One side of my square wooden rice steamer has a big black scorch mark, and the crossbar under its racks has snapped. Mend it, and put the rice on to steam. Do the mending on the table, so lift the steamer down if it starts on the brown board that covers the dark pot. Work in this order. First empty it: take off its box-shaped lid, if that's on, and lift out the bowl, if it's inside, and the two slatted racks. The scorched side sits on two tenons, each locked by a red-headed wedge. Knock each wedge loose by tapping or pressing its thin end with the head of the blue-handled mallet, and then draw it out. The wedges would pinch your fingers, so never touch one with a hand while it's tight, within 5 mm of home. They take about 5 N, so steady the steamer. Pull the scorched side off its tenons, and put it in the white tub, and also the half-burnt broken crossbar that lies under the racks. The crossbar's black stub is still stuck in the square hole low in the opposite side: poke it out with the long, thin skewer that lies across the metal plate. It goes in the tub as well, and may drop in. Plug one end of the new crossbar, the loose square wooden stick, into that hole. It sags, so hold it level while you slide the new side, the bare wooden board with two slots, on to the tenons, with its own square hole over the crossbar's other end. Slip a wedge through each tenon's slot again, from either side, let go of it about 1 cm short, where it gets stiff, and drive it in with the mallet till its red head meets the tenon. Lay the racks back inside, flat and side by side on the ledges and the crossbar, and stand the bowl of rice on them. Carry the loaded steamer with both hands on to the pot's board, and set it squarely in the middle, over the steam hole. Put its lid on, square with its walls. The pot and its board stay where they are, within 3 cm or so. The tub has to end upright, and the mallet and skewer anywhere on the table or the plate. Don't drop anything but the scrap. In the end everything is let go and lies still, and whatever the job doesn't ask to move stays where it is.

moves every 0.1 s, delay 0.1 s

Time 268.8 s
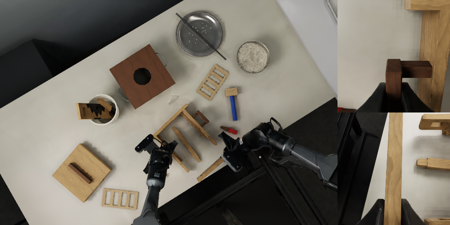C584 R551806239460584464434501575012 L491820240500600500573500568012

L493499509502508501490
L497499506502505500490
L499499504
L499499504
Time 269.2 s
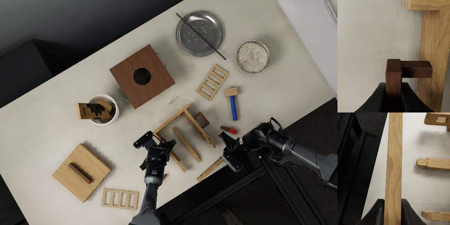C584 R551806239460584464434501575012 L489820242500600500578500563012

L499499504501501500519
L499499503501501500519
L499499503501501500514
hold
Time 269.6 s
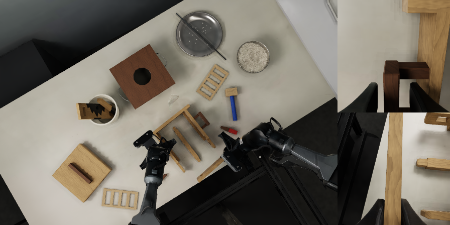C584 R551806239460584464434501575012 L489819243500600501578499562028

hold
hold
hold
L499482500
L500464500
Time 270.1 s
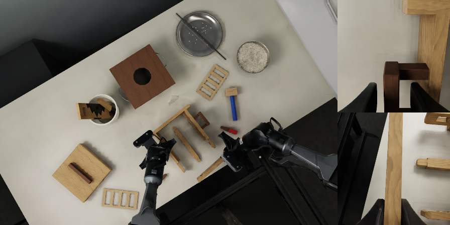C584 R551806239460584464434501575012 L489819243500600501579499562029

L500468498
L499480496
L499493495
L499497496
